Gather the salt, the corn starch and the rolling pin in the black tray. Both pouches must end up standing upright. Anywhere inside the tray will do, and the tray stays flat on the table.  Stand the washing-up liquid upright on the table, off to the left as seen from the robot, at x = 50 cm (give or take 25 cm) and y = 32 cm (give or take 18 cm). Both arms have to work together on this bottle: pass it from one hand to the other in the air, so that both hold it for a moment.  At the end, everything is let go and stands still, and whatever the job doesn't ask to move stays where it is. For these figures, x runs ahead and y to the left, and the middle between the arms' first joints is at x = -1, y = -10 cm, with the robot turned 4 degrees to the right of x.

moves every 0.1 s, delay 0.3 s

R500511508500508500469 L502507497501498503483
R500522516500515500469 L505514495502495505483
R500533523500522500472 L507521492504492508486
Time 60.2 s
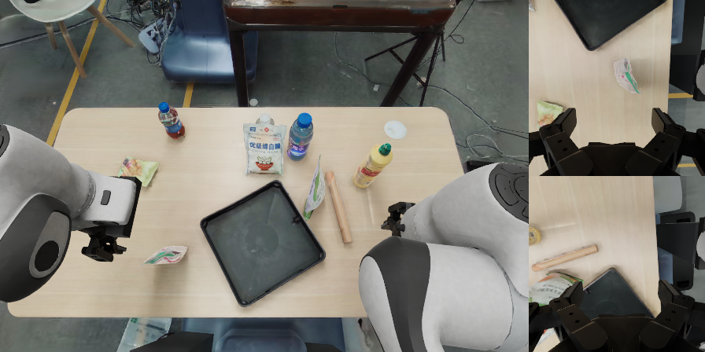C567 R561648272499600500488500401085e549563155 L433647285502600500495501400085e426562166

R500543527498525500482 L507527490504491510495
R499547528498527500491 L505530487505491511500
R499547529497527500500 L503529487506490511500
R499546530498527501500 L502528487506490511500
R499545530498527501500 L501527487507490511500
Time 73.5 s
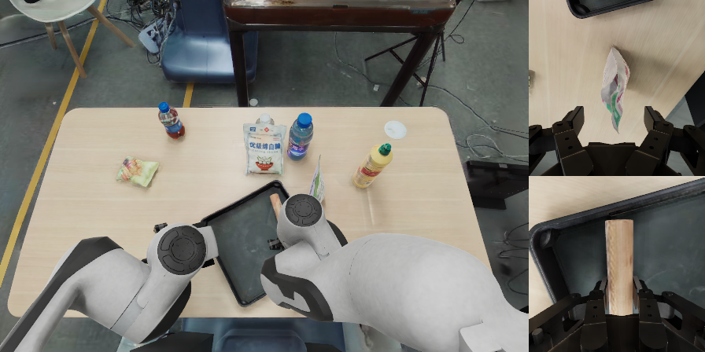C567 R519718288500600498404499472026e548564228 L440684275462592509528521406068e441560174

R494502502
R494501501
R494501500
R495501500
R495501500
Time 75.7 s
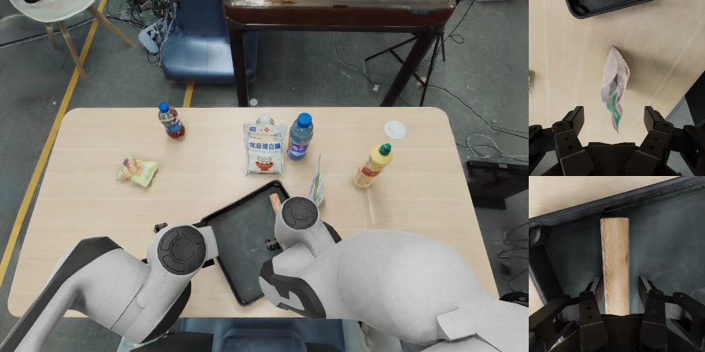C567 R518720289500600500404500471042e546565231 L440684275462592509528521406068e441560174

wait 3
R501484499500499500540 L499502500
R501469499500499500540 L498505501
R501461499500499499540 L497507501
R502450497501496500531 L496509501
R504445495502492501522 L496510502
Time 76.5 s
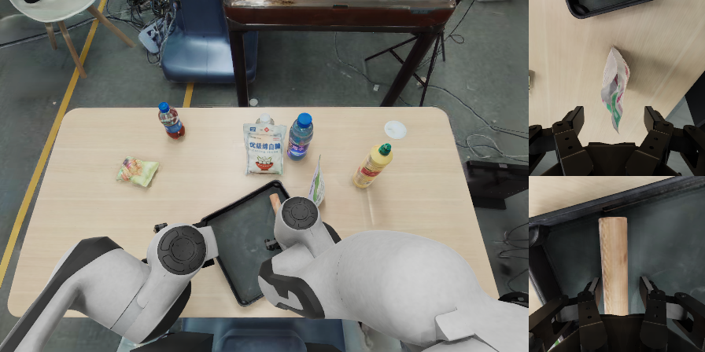C567 R518720289499600500404499472049e545565229 L440684275462592509528521406068e441560174

R506442493503490502513 L495512503
R507453491502491501500 L496511503
R508453491502490502500 L497512503
R506453490503489503500 L498512503
R505449491503488504500 L498513503
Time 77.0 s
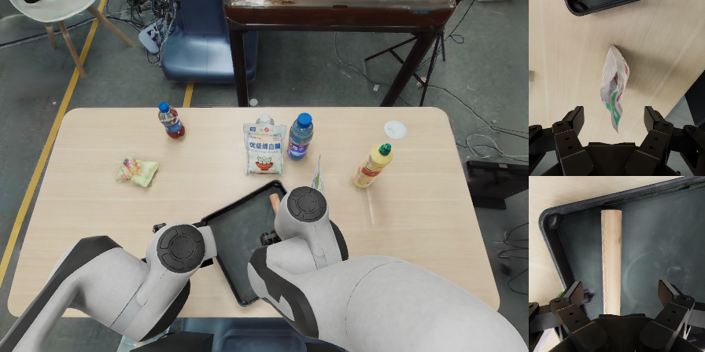C567 R516704291495600503406496467085e546559215 L439685275461592508528520406068e442560175

R504457491503490502500 L498512502
R505455491503490502500 L498512502
R505454491503489503500 L498513502
R506450492503488505500 L498513502
R505459492502490504500 L498512501
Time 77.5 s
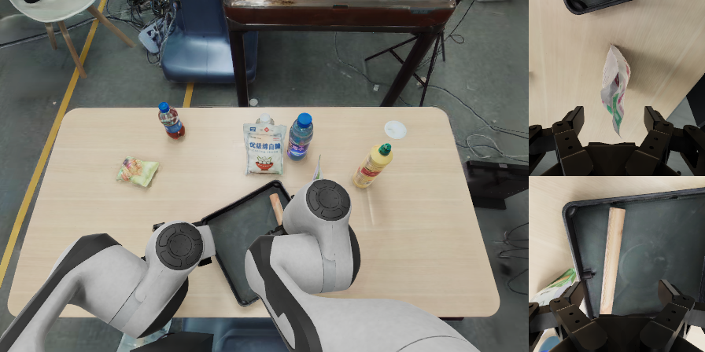C567 R517689291489599507410493456085e546555198 L438687275461592508528519406068e442559177

R508458495503490504500 L498512501
R510457498503489504500 L499512501
R513453501503487505500 L499512501503499500500
R511461500502490505500 L499512501503499500500
R515463504502489505500 L499512500e500497512
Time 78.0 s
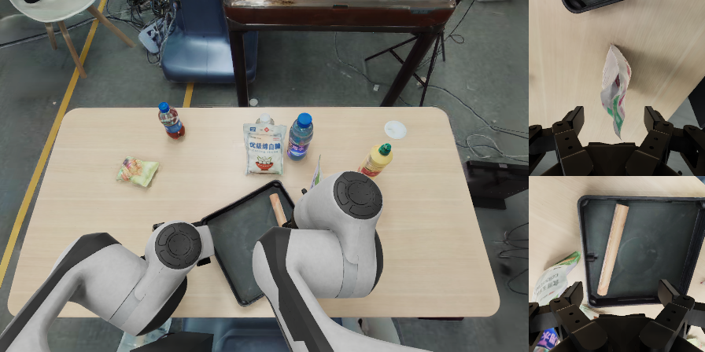C567 R519674292483598511416492446085e548555185 L437688276461592507527519406068e443559179

R519466507502488505500 L499512500
R524465511503487506500 L499512500
R519471509502490505500 L500511500
R522476511502490505500 L499511501502498498500
R525479513502488505500 L498511501502498498500
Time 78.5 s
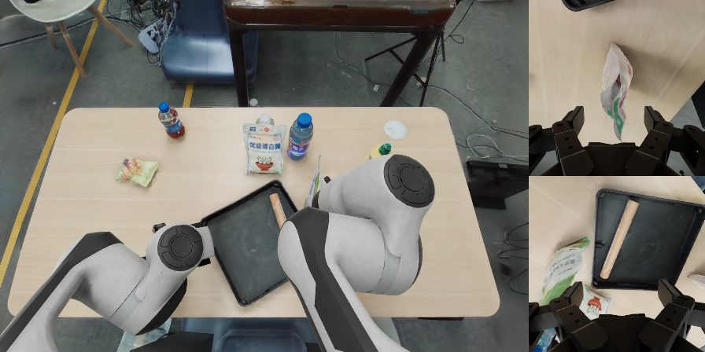C567 R526661295476596514424490436085e551556178 L437690276460591508526520406068e443558181

R531481517502487506500 L498512501502498498500
R526485515501489505500 L499511500
R528490519501489505500 L499511500
R530494521501488505500 L500511500
R534496524502487506500 L499511500
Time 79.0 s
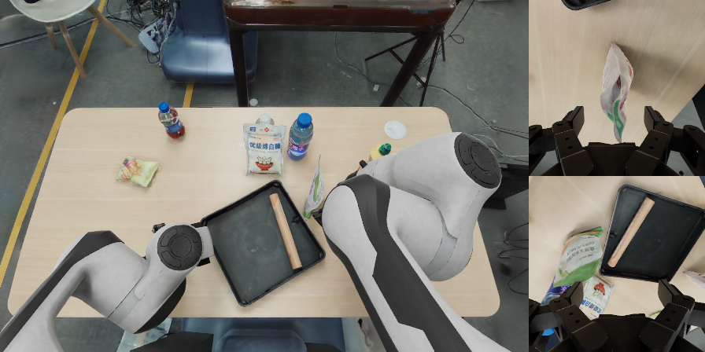C567 R537653301468593516433490427085e554555178 L436691276460591508527520406068e443558183

R528497520501489505500 L500511500
R530498522501489505500 L500511500
R531498523501488505500 L500511500
R536497526502486506500 L500511500
R530498522501489505500 L500511499
